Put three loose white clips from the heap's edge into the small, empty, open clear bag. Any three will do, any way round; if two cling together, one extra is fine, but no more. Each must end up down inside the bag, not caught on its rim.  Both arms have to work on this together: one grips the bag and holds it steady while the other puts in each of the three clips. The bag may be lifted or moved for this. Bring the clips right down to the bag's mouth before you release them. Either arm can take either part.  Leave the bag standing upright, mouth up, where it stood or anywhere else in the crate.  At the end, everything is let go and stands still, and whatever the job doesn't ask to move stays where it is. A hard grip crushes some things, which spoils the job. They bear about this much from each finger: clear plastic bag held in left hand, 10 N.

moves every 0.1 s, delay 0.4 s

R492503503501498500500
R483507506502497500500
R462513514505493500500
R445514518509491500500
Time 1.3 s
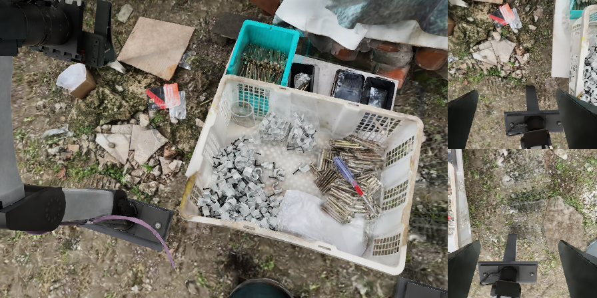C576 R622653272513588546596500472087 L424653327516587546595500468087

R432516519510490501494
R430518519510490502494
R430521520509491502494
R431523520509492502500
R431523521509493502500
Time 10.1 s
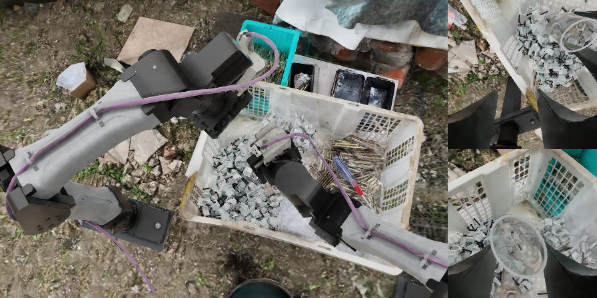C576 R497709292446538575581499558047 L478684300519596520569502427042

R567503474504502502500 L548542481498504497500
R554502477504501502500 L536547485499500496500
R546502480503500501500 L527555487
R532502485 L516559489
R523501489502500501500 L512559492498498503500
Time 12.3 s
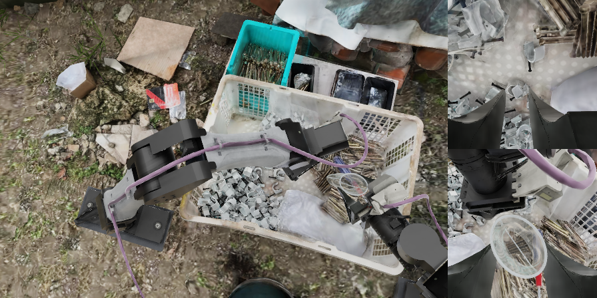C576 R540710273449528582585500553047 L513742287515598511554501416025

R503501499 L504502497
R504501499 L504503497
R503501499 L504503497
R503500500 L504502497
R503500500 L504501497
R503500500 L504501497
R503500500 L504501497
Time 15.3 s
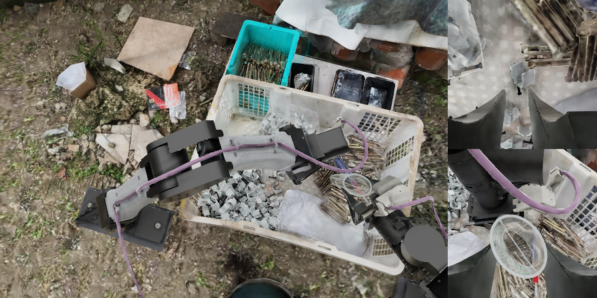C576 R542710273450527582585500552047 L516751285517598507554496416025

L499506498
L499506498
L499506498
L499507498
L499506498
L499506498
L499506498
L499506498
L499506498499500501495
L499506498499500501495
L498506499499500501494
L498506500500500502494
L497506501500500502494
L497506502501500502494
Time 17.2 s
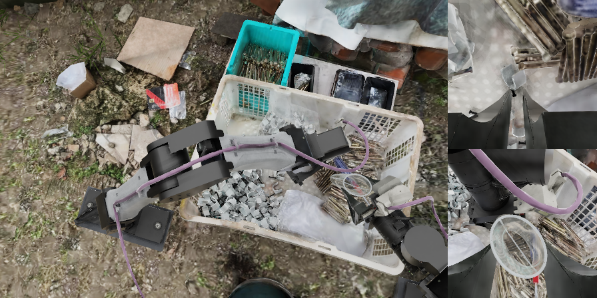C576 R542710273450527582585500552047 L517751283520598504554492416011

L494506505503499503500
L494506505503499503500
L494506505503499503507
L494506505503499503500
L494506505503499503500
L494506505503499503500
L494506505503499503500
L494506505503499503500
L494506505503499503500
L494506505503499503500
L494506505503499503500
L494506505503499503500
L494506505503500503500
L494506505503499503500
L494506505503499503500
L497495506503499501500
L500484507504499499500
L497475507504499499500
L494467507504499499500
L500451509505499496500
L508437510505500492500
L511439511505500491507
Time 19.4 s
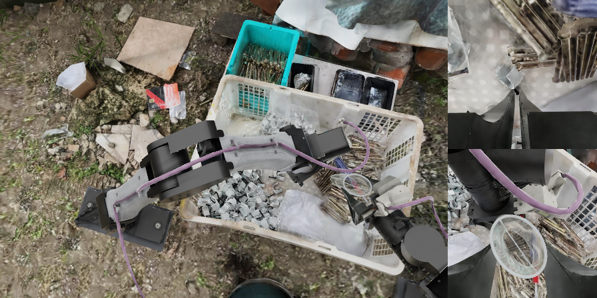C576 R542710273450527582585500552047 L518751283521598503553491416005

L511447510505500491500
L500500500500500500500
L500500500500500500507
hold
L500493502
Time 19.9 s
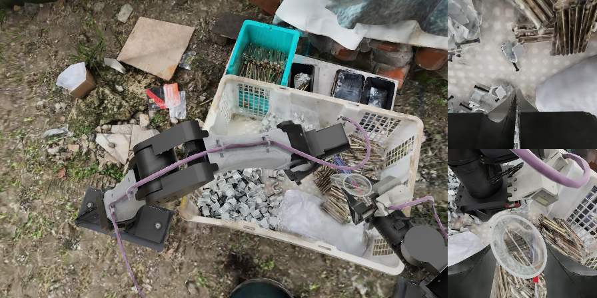C576 R542710273450527582585500552047 L515741283519598503554492416001

L501491502
L501491502
L506482505503500492514
L511473507504501486508
L510471508506503479518
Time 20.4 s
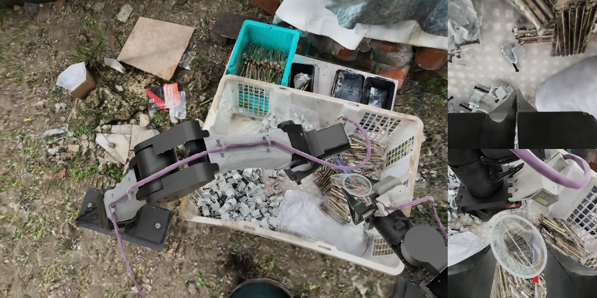C576 R542710273450527582585500552047 L515742283519598503554492416000

L512469510507504473513
L508472508507505472525
L502479508507506474516
L495495507504505483514
L492506505502504491506
L494505503501503496500
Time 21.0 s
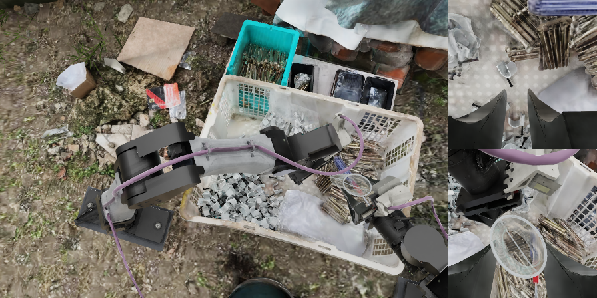C576 R542710273450527582585500552047 L521740284543590509549485414026

L496503503501503498500
L496502503
L495502503
L495501503
L495501503
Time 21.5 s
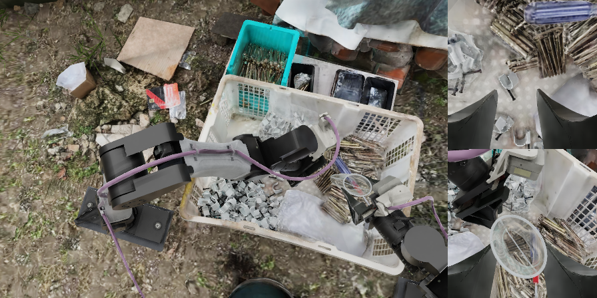C576 R542710273450527582585500552047 L522741286561579511542480412043

L495501503
L496500503
L497499502
L498499502
L498499502
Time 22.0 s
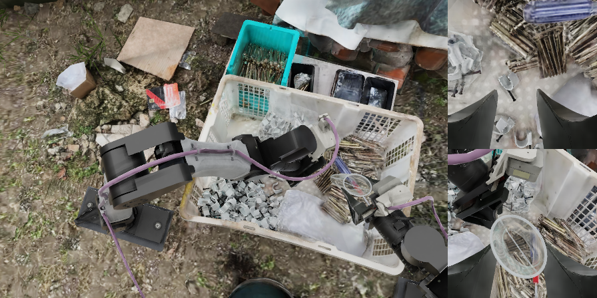C576 R542710273450527582585500552047 L521741286561579511541480411043

L498499502
L498499502
L498499502
L498499502
L499498501
L500498501
L501497500
L501497500
L502502502499497499495
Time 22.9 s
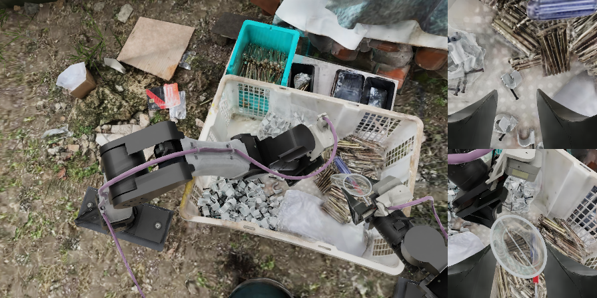C576 R542710273450527582585500552047 L521742286561579510541480411043

L503506503499495499495
L503511503498492499500
L501515503497491500500
L501516504497489500500
L501515505497489500500
L499511505498490500500
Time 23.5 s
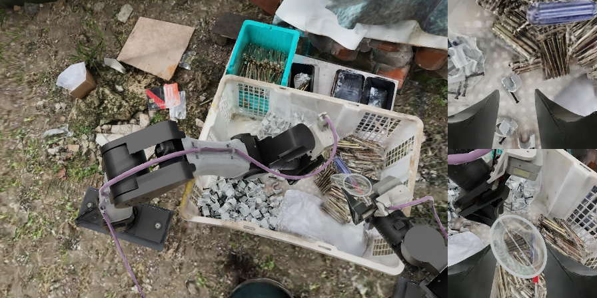C576 R542710273450527582585500552047 L522742286562578511541479411039

L498507504499493501500
L496507503500494502500
L496507503500495503500
L496507503500496503500
L496507503500496503500
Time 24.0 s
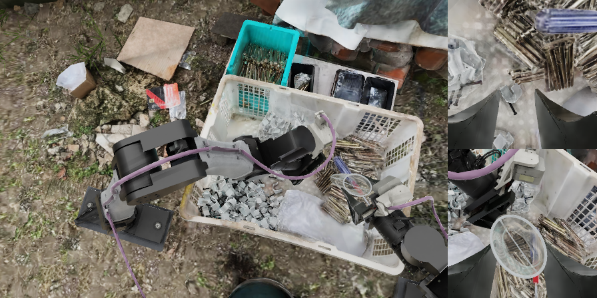C576 R542710273450527582585500552047 L523746287563576513547475415039

L496506503501496502500
L496506503501496502500
L496507503501496503500
L496507503500496503500
L496506503501496503500
L496507503501496503500
L496506503501497503500
L501490503504502500500
L506473503507508497500
L503474503514520499500
L501475504520529500500
L500492502516524501500
L498508500510516503500
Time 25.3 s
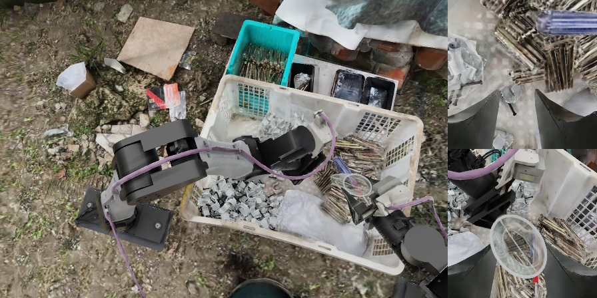C576 R542710273450527582585500552047 L523746287563576513547475416039

L499513499505508502500
L500517499502504501500
L500513498
L499509498
L499509498
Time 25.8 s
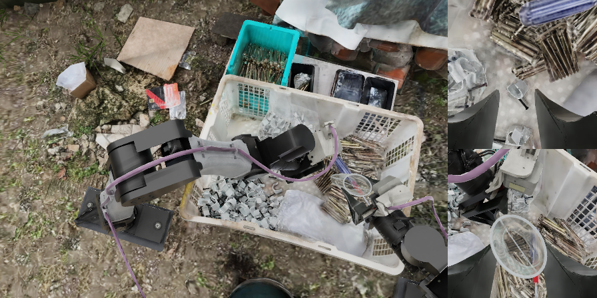C576 R542710273450527582585500552047 L522744288564576509526489404039

L499509498
L499509498
L499509498
L499509498
L499509498
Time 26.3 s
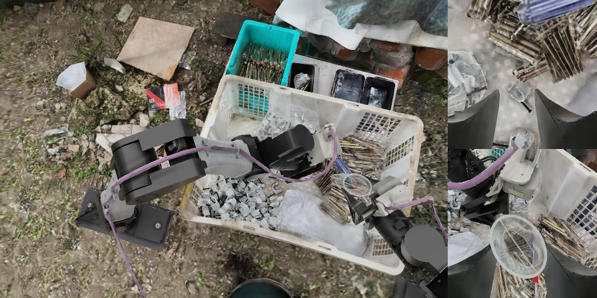C576 R542710273450527582585500552047 L523746288565576508523491403039

L499509498
L499509498
L499509498
L499509498
L499509498
L507477502501500498500
L515446506502500493500
L509436502500495496500
L510426501499491495500
L502442494495482501500
L493463488491475508500
L487477483489471512500
L488479482490469512500
L490486485491468512500
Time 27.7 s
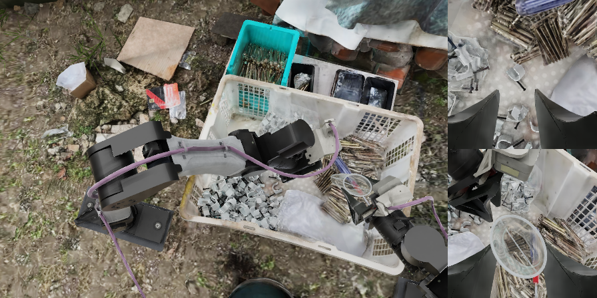C576 R542710273450527582585500552047 L518736287559580507527489404039

L492495486491468513500
L494508491495476509500
L495521493498484507500
L498518496501491504500
L500512498502495502500
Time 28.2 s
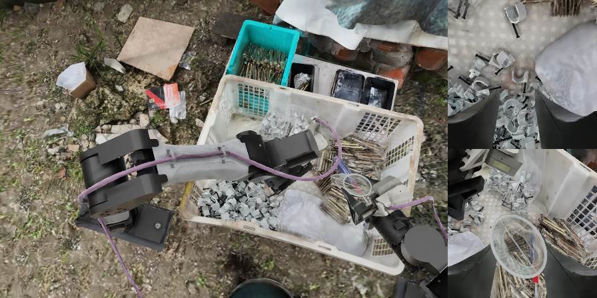C576 R542710273450527582585500552047 L506734278531595507559487420039

L500506499502497501500
L500503499502498501500
L499503499502498502500
L499503499502498502500
L499502499503498501500
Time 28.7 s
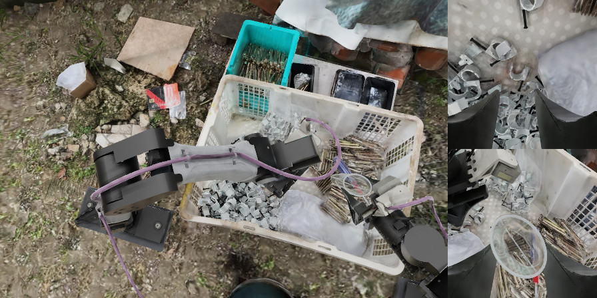C576 R542710273450527582585500552046 L504739276523597506571487431039

L500501499503498501500
L499501499503498501500
L500501499503498501500
L500501499502498501500
L500500499502499501500
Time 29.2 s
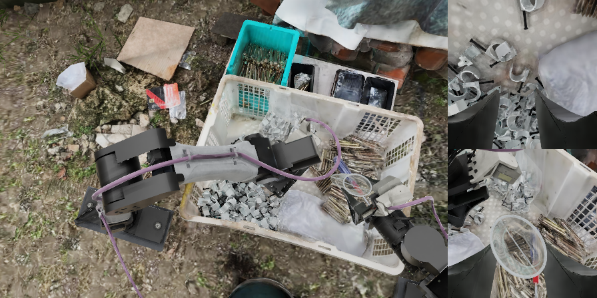C576 R542710273450527582585500552046 L504740276523597506572488431039

L500500499502499501500
L500500500502499501500
hold
L500500499502499501500
L500500499502499501500
hold
hold
L500500499502499501500
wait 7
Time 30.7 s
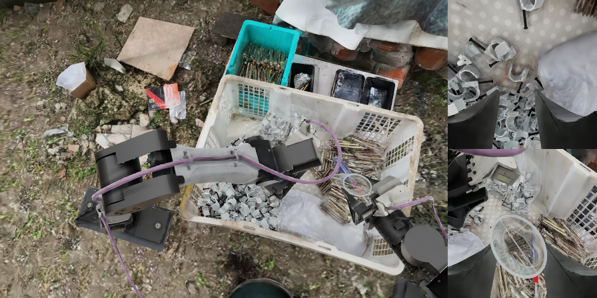C576 R542710273450527582585500552046 L504740276522597508572489432039

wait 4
L502505500
L503509500
L504513500
L506513500
L505513500
L505514500
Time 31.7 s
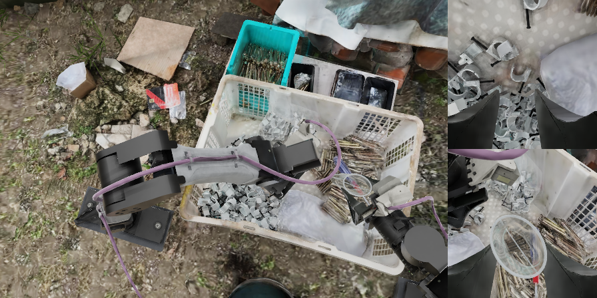C576 R542710273450527582585500552046 L503740276521597508573490432039

L504514500499500499500
L503515500
L503509500
L503504500
L503500500
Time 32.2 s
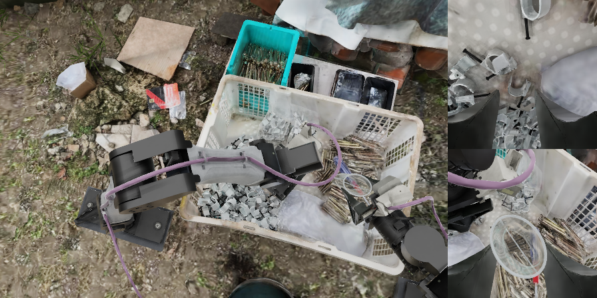C576 R542710273450527582585500552046 L505747276521598508573490432039

L504499500
L503499500
L503499500
L503499500
L503499500
L503499500
L502499500
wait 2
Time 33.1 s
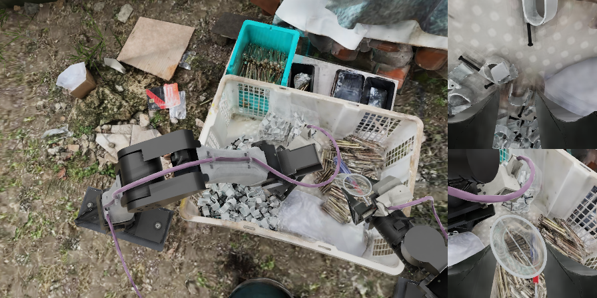C576 R542710273450527582585500552046 L504750276520598508573491432039

hold
L500500500499500500495
L500500500499500500495
L500500499499500500494
L500500499499500500494
L500500499499500500494
L500500499500500500494
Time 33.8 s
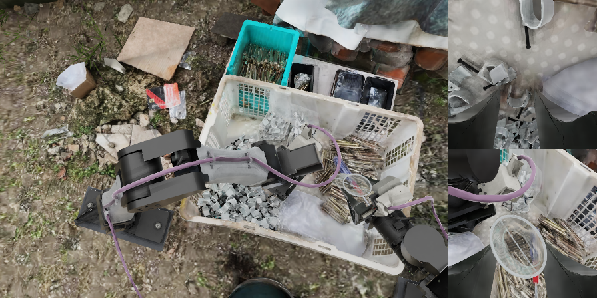C576 R542710273450527582585500552046 L505750276521598508572490432036

L500500500500500500494
L500500500500500500494
L500500500500500500494
L500500500500500500495
L500500501500499500495
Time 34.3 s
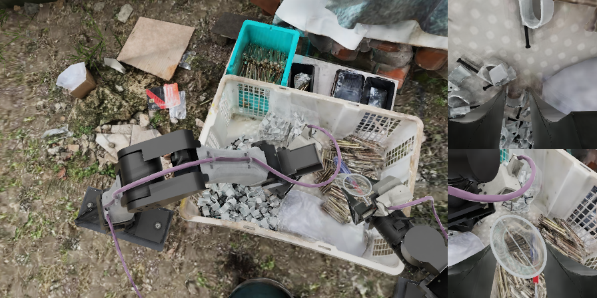C576 R542710273450527582585500552046 L505750276521598508572490432026

L500500501500499500507
hold
hold
hold
L503485501500500498500
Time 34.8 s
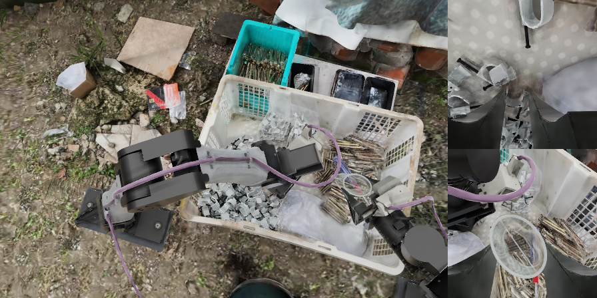C576 R542710273450527582585500552046 L505750276521598508572490432025

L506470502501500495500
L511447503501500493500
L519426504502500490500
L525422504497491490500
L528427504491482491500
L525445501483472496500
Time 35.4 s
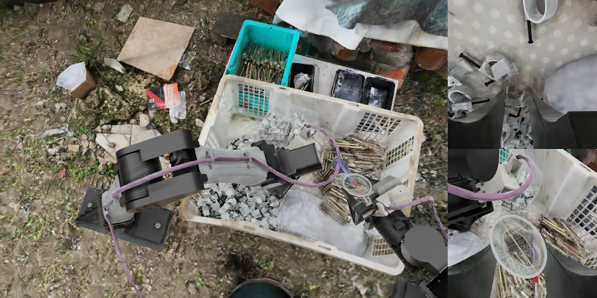C576 R542710273450527582585500552046 L504748275519598507573491432025

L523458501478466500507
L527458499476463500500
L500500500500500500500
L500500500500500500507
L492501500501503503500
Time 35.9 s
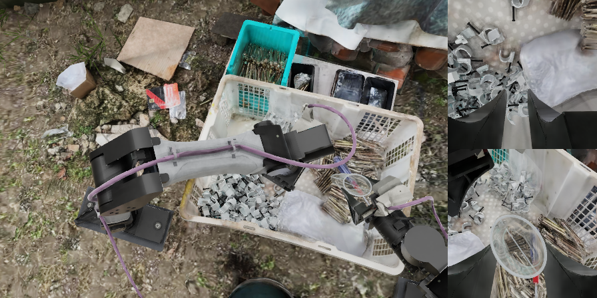C576 R542710273450527582585500552046 L509724276520598501584484448022

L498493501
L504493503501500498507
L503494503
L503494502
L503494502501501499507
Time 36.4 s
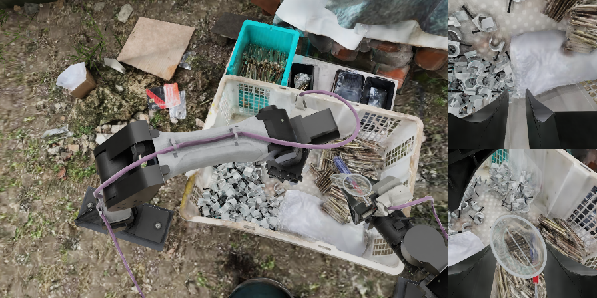C576 R542710273450527582585500552046 L511721276518598495591482462018

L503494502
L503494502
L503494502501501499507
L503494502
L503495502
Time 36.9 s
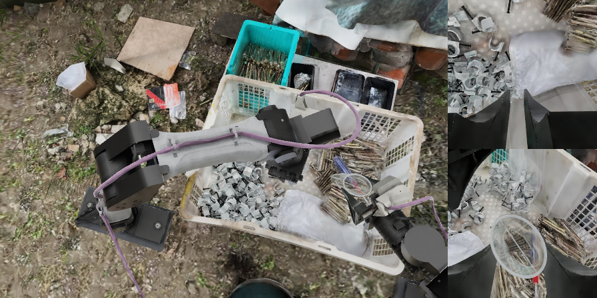C576 R542710273450527582585500552046 L511721276518598495591482462014

L502496502501500499507
L502496502
L502496501
L501496501501500499507
L501496501
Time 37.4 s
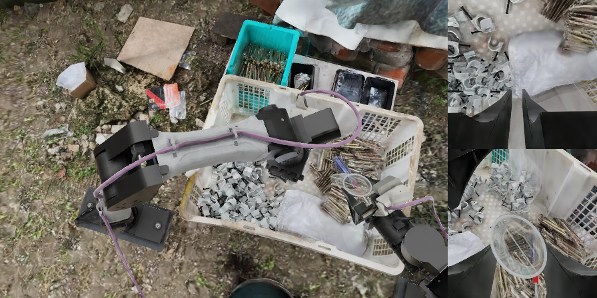C576 R542710273450527582585500552046 L511720276518598495591481462011

L501496501
L501496501501501499507
L501496501
L501496502
L501496502501500499507
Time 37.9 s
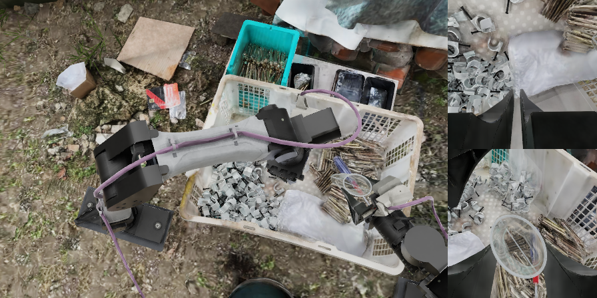C576 R542710273450527582585500552046 L511720276518598495591481462007

L502496501
L502496501
L501496502501500499507
L501496502
L501496502
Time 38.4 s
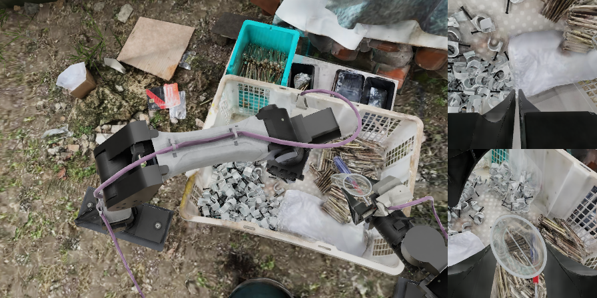C576 R542710273450527582585500552046 L511720276518598495591481462003

L501496501501501499507
L501496501
L501490503502504496514
L501484505504508493506
L496489508507518492500
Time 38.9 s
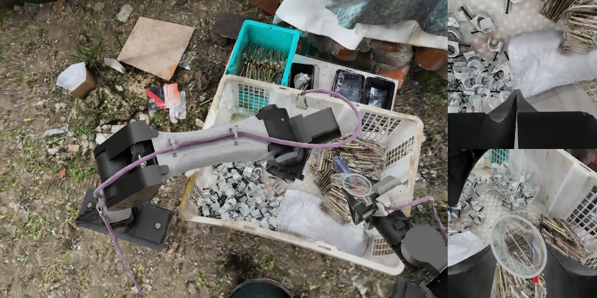C576 R542710273450527582585500552046 L511720276518598495591481462000

L490495510509527491500
L480505512510535493509
L474513513511539494509
L474514514511542494511
L474512512511544494506
L477510511511545493509
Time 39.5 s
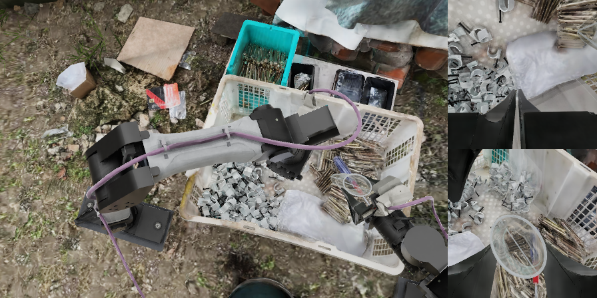C576 R542710273450527582585500552046 L512718278526597497581477447005

L477511510511546493506
L480512509511546493509
L482512508511546493506
L486524506506534496500
L488534504501522500500
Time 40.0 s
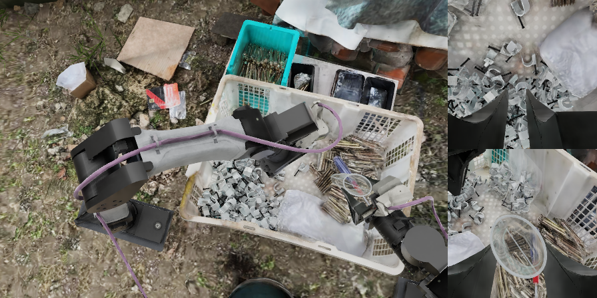C576 R542710273450527582585500552046 L504725283531595497549481415019

L491535501499512501500
L490536497497507504500
L491527495496505503500
L494518496497503502500
L494513496497502501500
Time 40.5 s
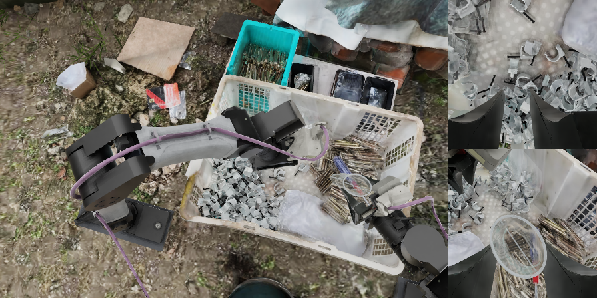C576 R542710273450527582585500552046 L500733289535593493505491401027

L494510496497502501500
L493509496497502501500
L493509495497502501500
L493509495497502501500
L493509495497501501500
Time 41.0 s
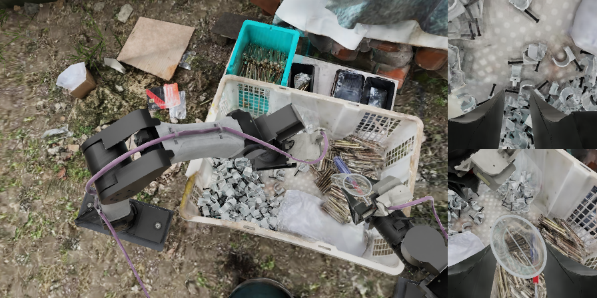C576 R542710273450527582585500552046 L500739289533594492501491400027

L493509495497501501500
L492509495497501501500
L492509495497501502500
L492509495497501502500
L492509495497501502500
L492509495497501502500
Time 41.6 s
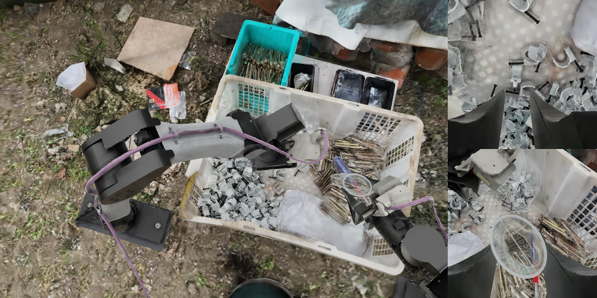C576 R542710273450527582585500552046 L500739289533594492501491400027

L492509495497501502500
L492513496497501502500
L493517496497501502500
L496517498
L498516499
L498515500
L498515500
L498514500500501501500
L497515500
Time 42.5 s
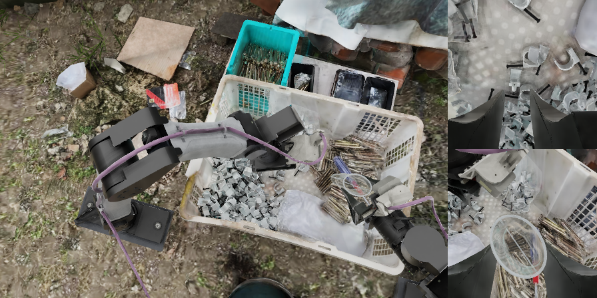C576 R542710273450527582585500552046 L499743289532594490501489401027

L497511499
L496507499
L496504499
L497504499
L497504499
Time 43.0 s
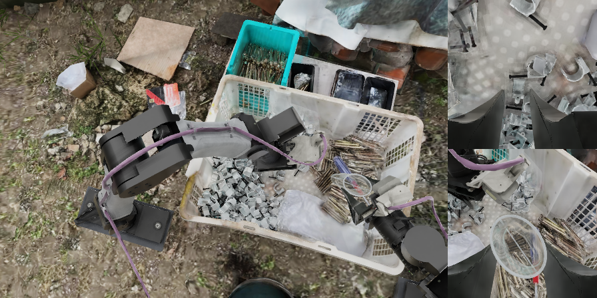C576 R542710273450527582585500552046 L500748289532594490501489401027

L496504499
L496504499
L496504499
L496504499
L496504499
L497503499
L498502499
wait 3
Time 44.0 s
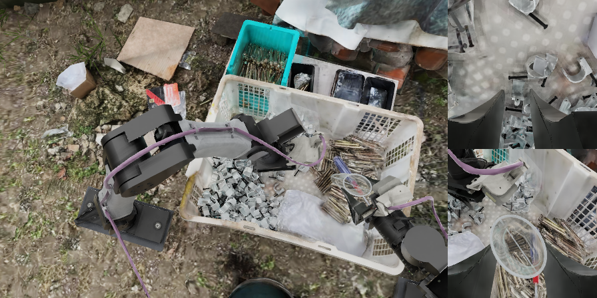C576 R542710273450527582585500552046 L500749289532594490500489401027

L499500500500500500495
L499500500500500500495
L500500501500499500494
L501500501500499500494
L500500501500499500494
L501500501500499499494
L501499501500500499494
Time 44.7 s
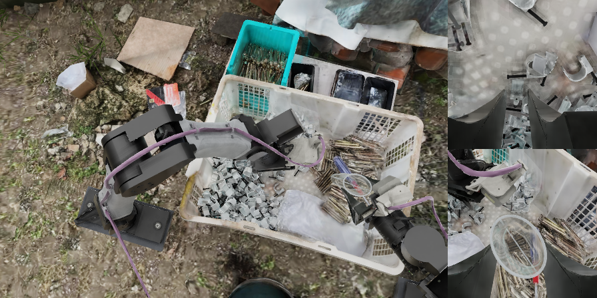C576 R542710273450527582585500552046 L499749289531595490500489401023

L500499500500499500494
L499499500500499500495
L500499500500499500495
L499499500500499500495
L499499500500499500507
